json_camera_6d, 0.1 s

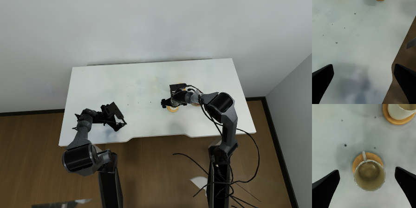R 108 -2 1146, -4 17 98, 99 -12 6, 100. L -208 75 1015, 47 7 88, 57 74 -36, 100. Camera 1072, -1 -46 -89
{"right": {"position": [0.108, -0.002, 1.146], "rotation": [-0.127, -0.978, 0.168, 0.991, -0.119, 0.058], "gripper": 0.100}, "left": {"position": [-0.208, 0.075, 1.015], "rotation": [0.673, -0.673, -0.307, 0.573, 0.736, -0.361], "gripper": 0.100}}

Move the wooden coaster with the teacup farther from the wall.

{"right": {"position": [0.110, 0.002, 1.154], "rotation": [-0.124, -0.977, 0.174, 0.991, -0.115, 0.061], "gripper": 0.100}, "left": {"position": [-0.208, 0.075, 1.015], "rotation": [0.672, -0.674, -0.307, 0.574, 0.736, -0.360], "gripper": 0.100}}
